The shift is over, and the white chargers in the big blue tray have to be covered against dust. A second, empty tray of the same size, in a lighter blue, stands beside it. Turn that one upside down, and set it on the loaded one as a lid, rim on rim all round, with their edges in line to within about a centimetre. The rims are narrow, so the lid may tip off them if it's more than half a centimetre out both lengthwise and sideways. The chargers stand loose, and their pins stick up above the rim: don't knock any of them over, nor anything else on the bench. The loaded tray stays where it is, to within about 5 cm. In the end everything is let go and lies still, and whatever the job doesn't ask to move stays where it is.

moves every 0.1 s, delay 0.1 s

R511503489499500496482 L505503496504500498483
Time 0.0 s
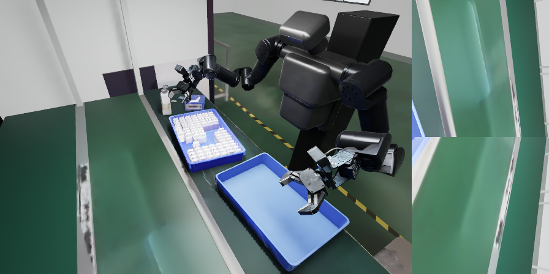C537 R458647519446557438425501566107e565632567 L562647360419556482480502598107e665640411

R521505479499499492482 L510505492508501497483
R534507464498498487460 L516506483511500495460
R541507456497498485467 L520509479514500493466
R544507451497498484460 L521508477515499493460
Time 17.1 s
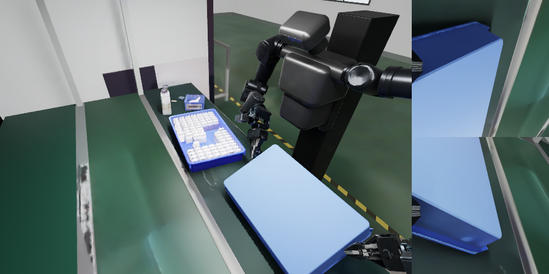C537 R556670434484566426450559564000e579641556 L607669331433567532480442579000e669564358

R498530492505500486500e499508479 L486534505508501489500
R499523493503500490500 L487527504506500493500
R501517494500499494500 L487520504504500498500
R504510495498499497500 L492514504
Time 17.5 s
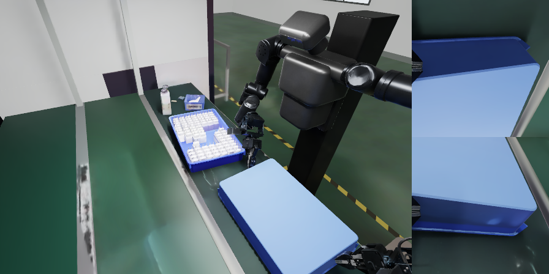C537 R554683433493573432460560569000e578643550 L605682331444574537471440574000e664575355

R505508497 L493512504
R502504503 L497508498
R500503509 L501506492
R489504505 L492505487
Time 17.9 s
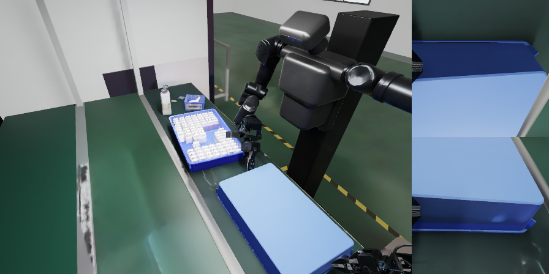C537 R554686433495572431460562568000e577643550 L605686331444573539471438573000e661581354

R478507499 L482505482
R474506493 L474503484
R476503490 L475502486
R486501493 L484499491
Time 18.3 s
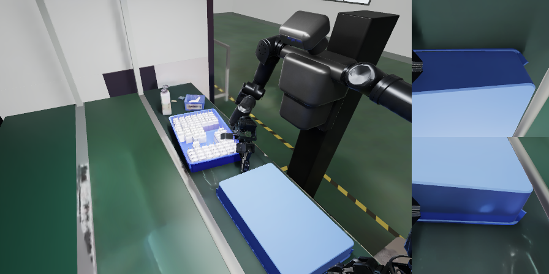C537 R546689432496572431461562568000e573643549 L598689325444573540471438573000e657588354

R494499497 L492498496
L499498498
L500499498
L500499498
L500499498
L500499498
L500499498
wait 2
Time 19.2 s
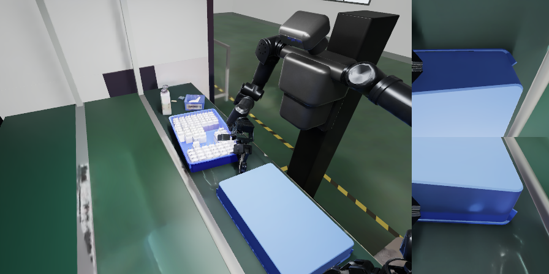C537 R544689431496572431460562567000e571643547 L596689324443572539472438573000e655590354

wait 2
R499500492 L496500500
R499499484 L492500500
R503498483 L490500506
R507498486 L491500510
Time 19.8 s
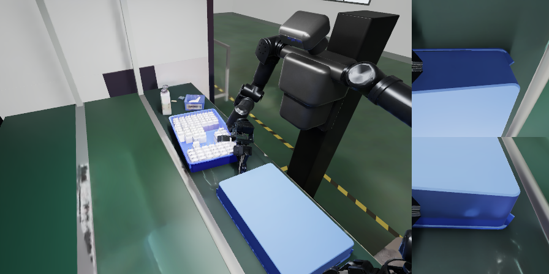C537 R544689427495572431461562568000e571644544 L594689324443573539471438573000e655590354

R506499492 L495499509
R507498494 L496499509
R506484496 L494486510
R506470497 L493472511503501501500
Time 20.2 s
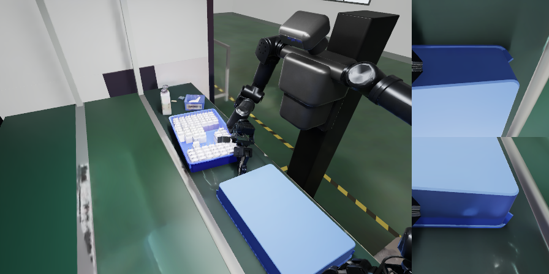C537 R544689427494573432461561569000e571644542 L595688324444574537470440574000e656588354

R504454496497498499500 L492458511502501502500
R502448497497498499500 L490451511502501503500
R499445500496498499500 L488449515503502503500
R498445503496499500500 L486449517503502502500
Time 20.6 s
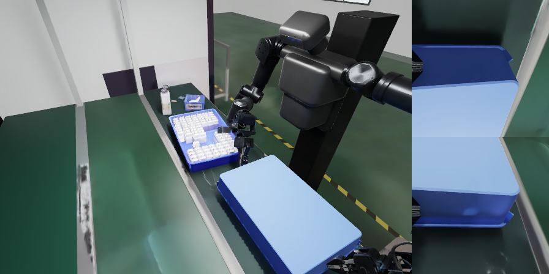C537 R543671428496574432461561569000e568643543 L594670326444574537470440574000e662576354

R491454517497499500500 L478456530503503502500
R486461529497499500500e484489526 L471463541502503503500
R477478542 L465478555503504503500
R476489547498500500500 L463489560503504502500
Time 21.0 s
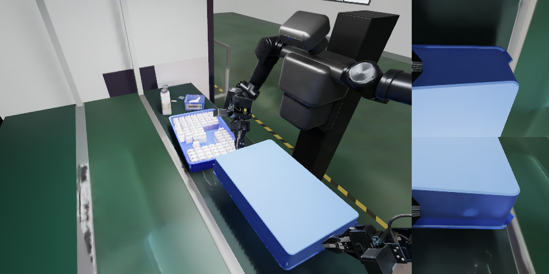C537 R536657440495572431461563568000e564639551 L586657336444574537470440574000e666568356

R476498551 L462495564504504502500
R477500552499501500500 L462495564504504502500
R476500553 L462497565504504502500e495515497
R478500553 L462496565503504502500e492518496
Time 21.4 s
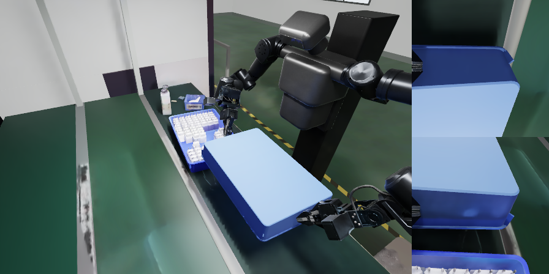C537 R526656458494571430462563568000e562631567 L575657354445574538471440574000e665569355

R477501553500501499500 L461494565503504503500
R476501553 L461494566504504503500
R477501553500501498500 L464496567504504502500
R476501553 L465496567504505501500
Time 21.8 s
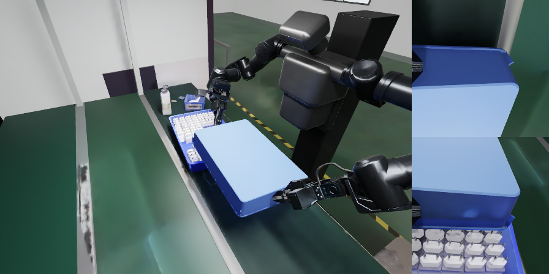C537 R515656480493572430462563568000e564620580 L561658375444573539472440575000e661576354

R477500552500501499500 L466496566503505501500
R475500552 L465494566503504502500
R475499551499502499500e500480514 L466494566504504502500
R474498550e497478513 L467495566504504502500
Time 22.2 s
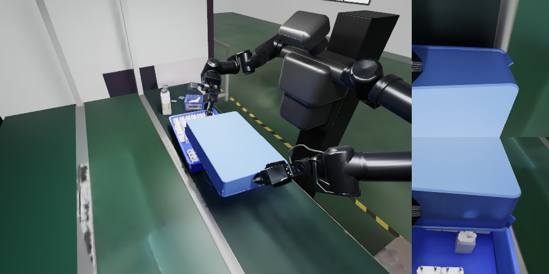C537 R503657504491572431464563569000e565613586 L545658398445573540474440575000e648587352

R476499551 L467495566503504501500e456525501
R476499551500501499500 L468494567503505501500e452523504
R474497549e491475510 L468493566503505501500
R473495547498501500500e489467513 L468494564503504501500
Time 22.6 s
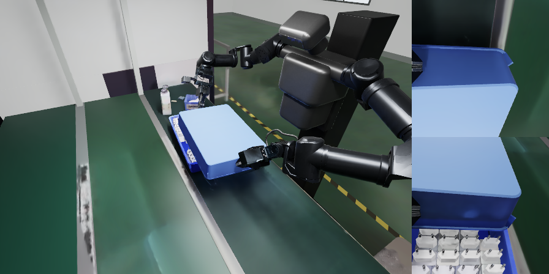C537 R493658524491572432466562570000e563606590 L534658417446573541475439575000e634596353

R476498549 L468495564503504501500
R477500549499501498500 L469495564503504501500
R480506541 L473501557503504501500
R484513534 L477508550502504502500e459513522
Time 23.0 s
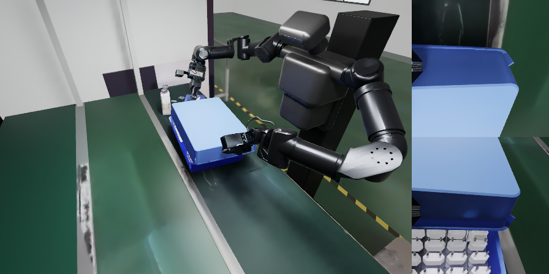C537 R480657547488572431467562571000e557594593 L520659439447573543477438575000e614606360

R492518523 L484512538502503501500e470509518
R494517516 L490511532502503501500
R498508504 L495504520502502501500
R500501498 L500499515502503501500
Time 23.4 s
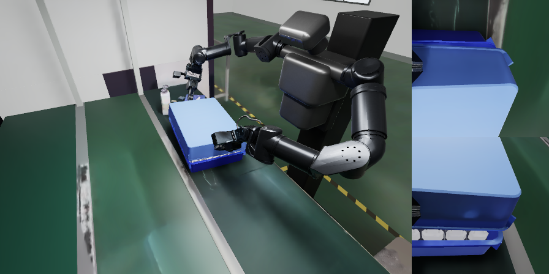C537 R477664556490573432468562571000e553590592 L514665448447573543478439576000e606609366

R501497493 L501496511502502501500
R501497494 L501495512502502500500
R501497494 L501495512503502500500
R501497494 L502495512503502501500
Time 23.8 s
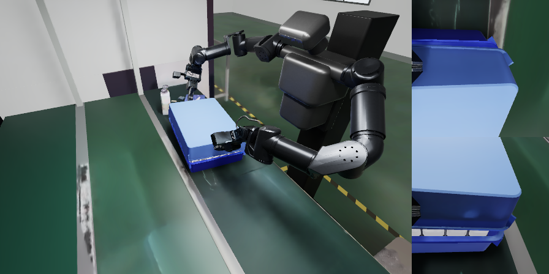C537 R477664556490573432468562571000e552589592 L514665448447573543477439576000e605610366

R502497493 L501494511502502501500
R502497493 L502494511502502501500
R502497493 L502494511502503501500
R502498494 L502494511502503501500
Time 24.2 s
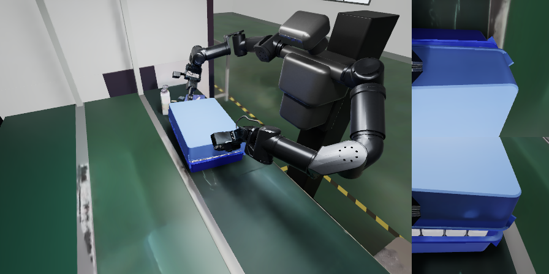C537 R477664556489573432467562571000e552589592 L514665448447573543478439576000e605610366

R502498494 L502494511502502501500
R502497493 L501494511503502501500
R502497493 L501494511503502501500
R502497493 L502494511502502501500
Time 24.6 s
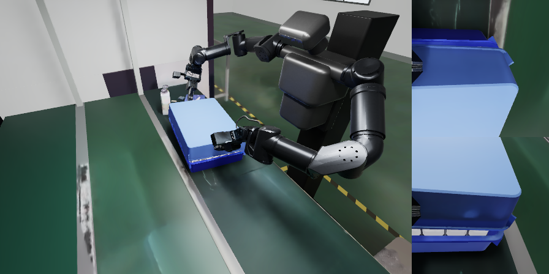C537 R477664556489573432468562572000e552589592 L514665448447573544478439576000e605610366

R502497493 L502494511502502501500
R502497493 L502494511502502501500
R501503494 L505500513502501501500
R500509495498497500500 L507505515502500501500
R500510495498497500500 L509508516
R500508494 L507507515503502500500
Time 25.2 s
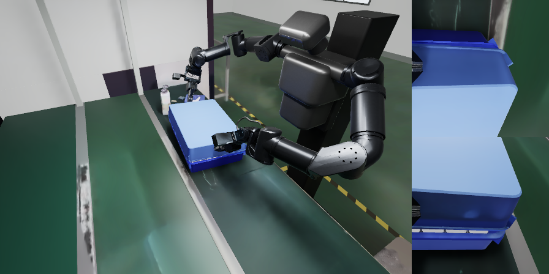C537 R477668556491573432466562571000e551590591 L515668448446573542477439576000e606611367

R500506494 L504504513503502501500
R501504493 L502503512
R501504494 L502502512
R502504494 L501501512
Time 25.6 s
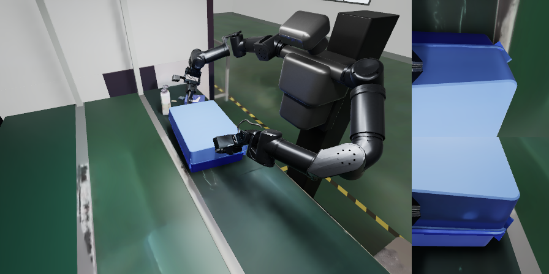C537 R476670556490573432465562571000e549590591 L515670449445572543477438575000e606613368

R503504494 L503500511
R504502494 L504500512
R504501494 L504499512
R505501494 L504499512
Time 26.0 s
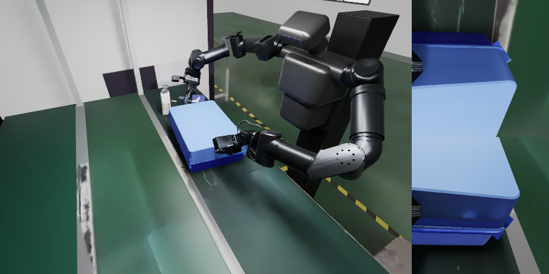C537 R475671556490573432465562571000e549591590 L515671449445572543477438575000e606613368

R505501494 L504499512
R504501494 L504499512
R504501493 L504499512
R504501493 L504499512
R504501493 L504499511
